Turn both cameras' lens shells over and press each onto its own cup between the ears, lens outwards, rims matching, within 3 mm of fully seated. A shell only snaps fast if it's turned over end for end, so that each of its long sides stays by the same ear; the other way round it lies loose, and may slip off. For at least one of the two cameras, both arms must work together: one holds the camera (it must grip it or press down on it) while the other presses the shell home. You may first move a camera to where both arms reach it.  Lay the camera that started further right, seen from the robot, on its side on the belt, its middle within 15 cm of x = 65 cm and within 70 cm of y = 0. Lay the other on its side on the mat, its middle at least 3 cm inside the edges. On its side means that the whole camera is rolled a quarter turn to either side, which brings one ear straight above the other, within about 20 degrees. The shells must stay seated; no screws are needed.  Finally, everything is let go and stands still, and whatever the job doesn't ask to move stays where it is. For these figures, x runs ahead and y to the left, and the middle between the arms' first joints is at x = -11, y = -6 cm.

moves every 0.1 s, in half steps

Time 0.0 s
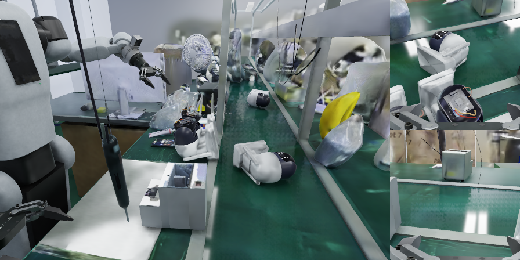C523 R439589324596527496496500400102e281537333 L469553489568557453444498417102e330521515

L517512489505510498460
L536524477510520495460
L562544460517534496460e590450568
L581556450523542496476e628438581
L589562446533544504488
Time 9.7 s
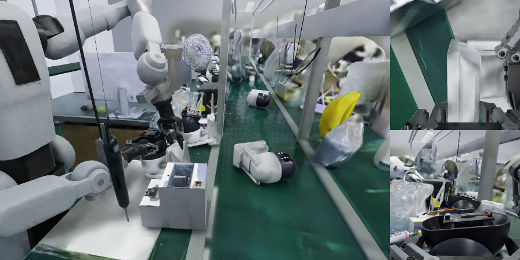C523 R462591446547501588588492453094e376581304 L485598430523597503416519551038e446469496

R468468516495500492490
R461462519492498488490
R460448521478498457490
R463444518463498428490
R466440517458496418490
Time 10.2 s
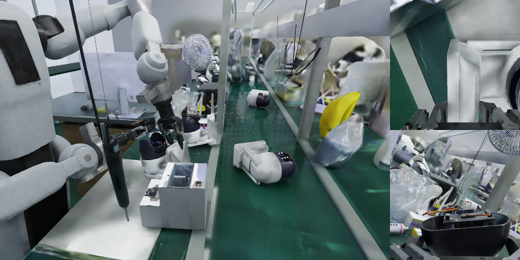C523 R454581450547502588577450460094e380579302 L485598430523597503416519551038e446469496

R468442516456496413490e538482484
R475454514455496410490e541482488
R479466511456496413490
R487478506453498409490
R490486503454498408490
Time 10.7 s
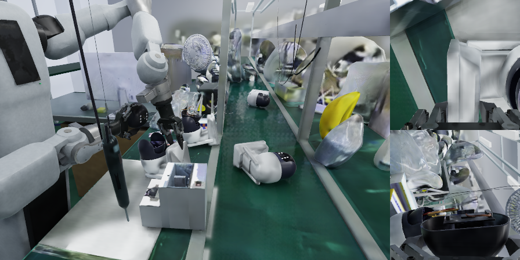C523 R450572452547500588517402491094e391573298 L485598430523597503416519551038e446469496

R493492502454498408490
R497500501454500408490e550466491
R503506499455500406490e540472496
R508516497456502408490
R518528492459504410490
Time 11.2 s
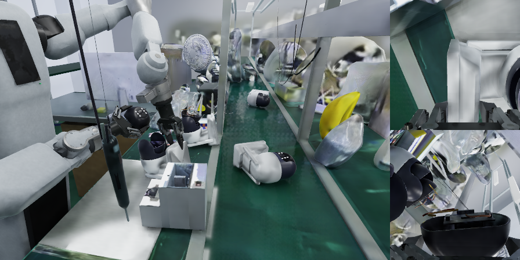C523 R450571452546495589430437533094e405564296 L485598430523597503416519551038e446469496

R520532493461502410490
R528548487469504420490e503502503
R534554483476506429490e485518507
R534558483482506446490
R531546486488506459490
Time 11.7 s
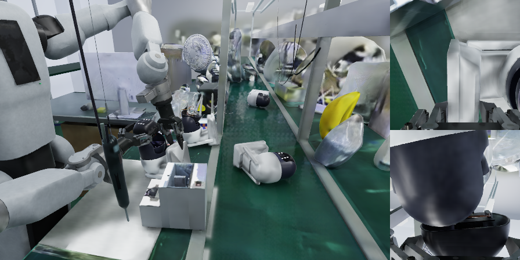C523 R456581448543486589410500543094e407563297 L485598430523597503416519551038e446469496

R517526494493504478490
R507514498
hold
hold
R498504499
R497508497499500497490
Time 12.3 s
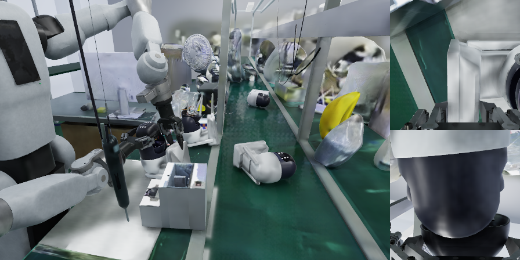C523 R458583448543485589411507544094e407564298 L485598430523597503416519551038e446469496

R496506494
R497504490
R500508489495502502490
R500508494492502505490
R505512498486504508490
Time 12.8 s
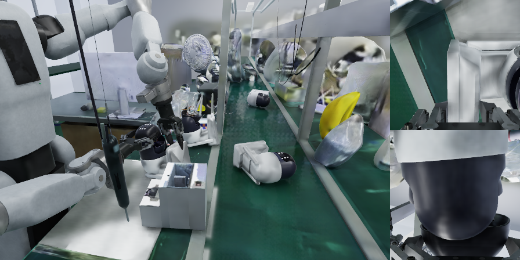C523 R458585447544490589411508545094e407563296 L485598430523597503416519551038e446469496

R508518497484504509490
R510520497486504508490
R512522496489502507490
R510522497492502503490
R506518496
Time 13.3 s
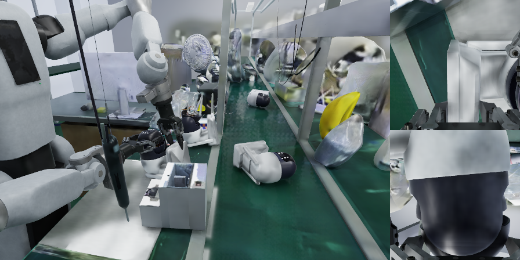C523 R460591446547502588412507546094e408561295 L485598430523597503416519551038e446469496

R506520496
R505520498
R503522497
R501522496
R501518496
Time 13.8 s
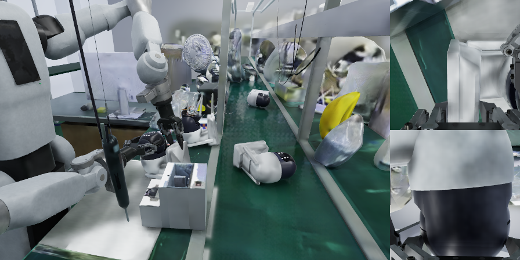C523 R461593446547501588412508546094e408562296 L485598430523597503416519551038e446469496

R501514498e508494501
R501512498e508494501
R499512497
R501512498
R501512498
R501510498
R499508497
R499508497
R501508498
R501508498
R499508497
R499508497
R501508498
R501508498
R499508497
R499508497
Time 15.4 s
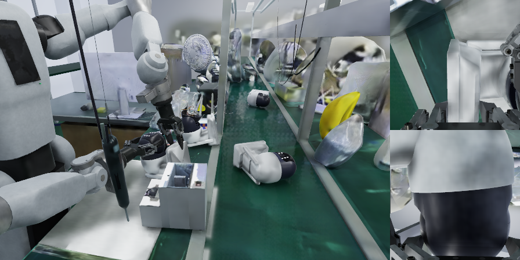C523 R461593446547501588412508547094e409561296 L485598430523597503416519551038e446469496

R501504498499500502514
R500500500500500500509
R491490490500500500507
R484470481
R466470442
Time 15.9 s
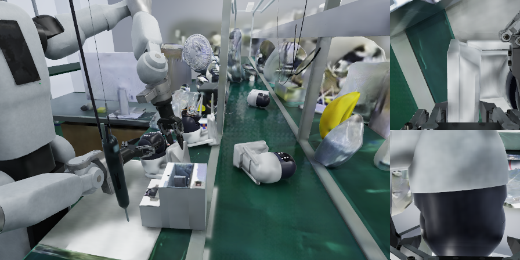C523 R458593442547502588412507546102e407559292 L485598430523597503416519551038e446469496

R451478409
R442474388
R438456389
R448446405
R456448423
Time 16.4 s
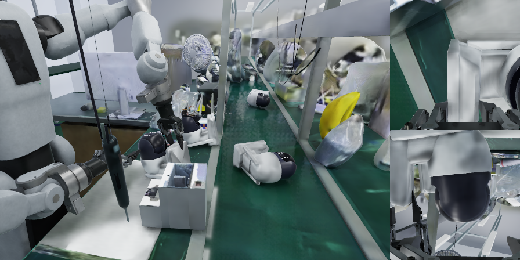C523 R446589418547503588412507547102e393548272 L485598430523597503416519551038e446469496

R476462461
R493476491e481494488
R499482504e492504499
R502486501
R500486500
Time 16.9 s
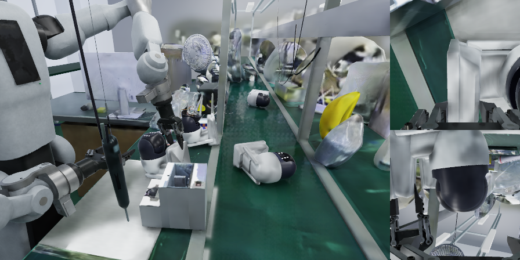C523 R443585413547502588412507547102e388544268 L485598430523597503416519551038e446469496

R501486503
R501488503
R502494501
R500496500
hold
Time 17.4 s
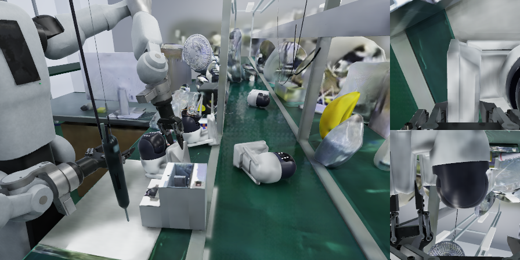C523 R443584413547501588412507546102e388544267 L485598430523597503416519551038e446469496

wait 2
L501500498503500499520
L499502497503500499520
L500510496505500498517
L501516492508500495505
L502522490514500490500e531424351
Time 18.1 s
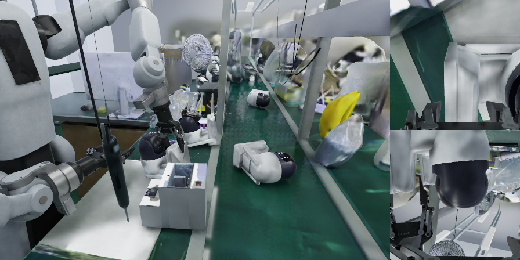C523 R443584413547501588412507546102e388544267 L484601428525597507416518551056e450462483

L502528490515498489500e527434326
L505522493515500489500
L504518495514498492500
L503510497506498496500e504492438
L507502498e497492473
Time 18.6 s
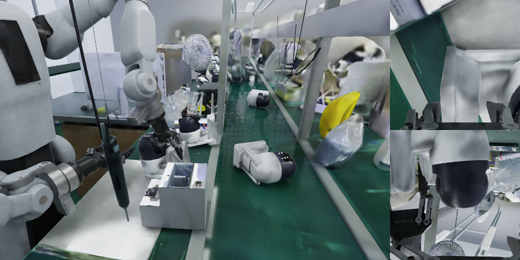C523 R443584413547501588412507546102e388544267 L484606427530594516416518551056e455454455

L506498502
L503498499
L503498499
L503498499
hold
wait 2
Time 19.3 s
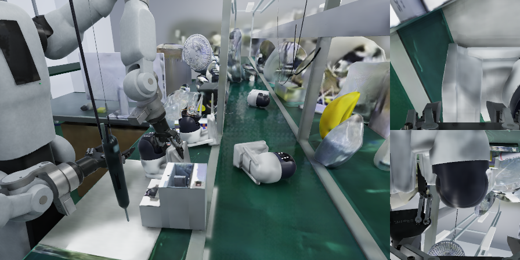C523 R443584413547501588412507546102e388544267 L484606427531594516416519551056e454454455

L500500500500500500460
L500500500500500500460
L500500500500500500460
L500500500500500500460
L500500500500500500460
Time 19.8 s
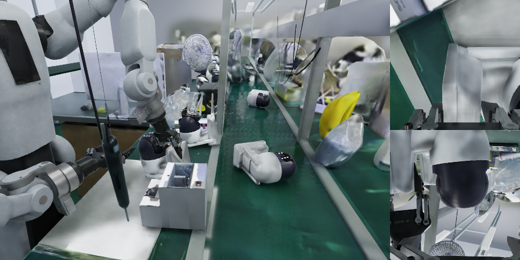C523 R443584413547501588412507546102e388544267 L484606427531594516416519551043e453453455

L500500500500500500460
L503480499
L503462499
L525434501489496500490e446432514
L543418506478492502490e428424543
L586416516465486502490
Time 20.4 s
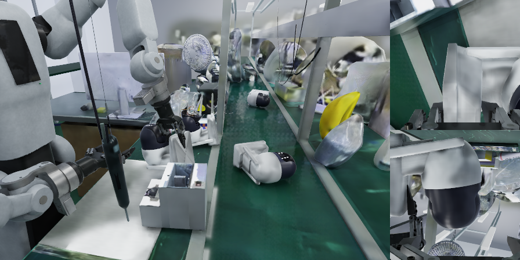C523 R443584413547501588412507546102e388544267 L489593426527596505414522546043e445443461

L610430514451480505490
L629436515447474504490
L633440510450474502490
L637448501452474501490
L643456496455472500490e519574569
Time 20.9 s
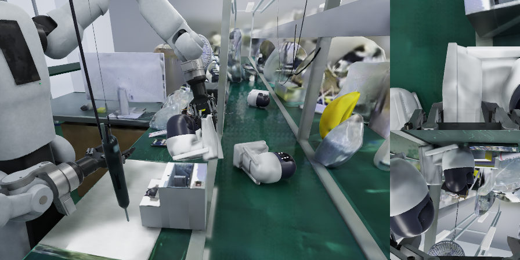C523 R443584413547501588412507546102e388544267 L517581427525592468406531515043e441451487

L641466485460472498490e532580546
L643472479461472496490
L636486464463472497490
L632500458463468497490
L611518439458466497490
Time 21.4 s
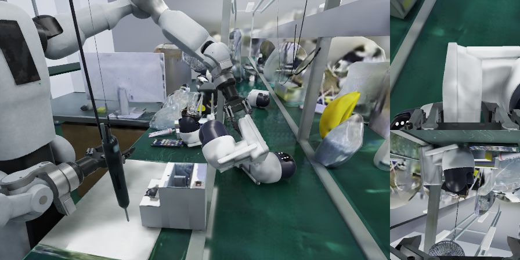C523 R443584413547501588412507546102e388544267 L546580420535579449406530483043e450469490

L594530427455464496490e541598492
L567548419452466497490e534604494
L554552416449466498490
L539558414452468497490
L530558409454470497490
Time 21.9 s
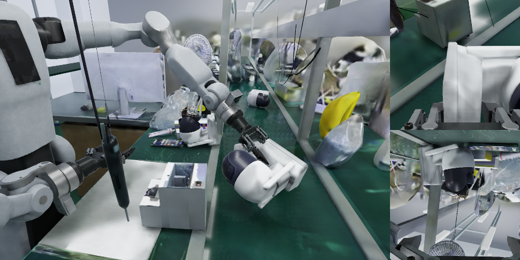C523 R443584413547501588412507546102e388544267 L563593400556552436419517444043e460495486

L520562409456472498490
L517560415456472496490
L514558441469480497490
L511554466482488497490e511558438
L520532493491492496490e512522440
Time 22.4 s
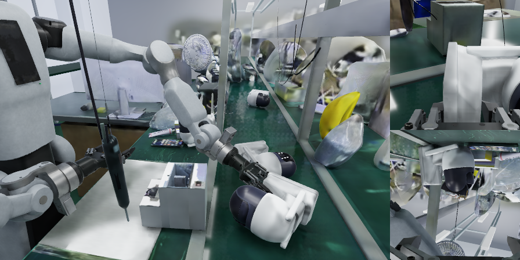C523 R443584413547501588412507546102e388544267 L565613382569532435433496426043e464519471

L515524499
L512518502
L510512502
L507500498
L506496500
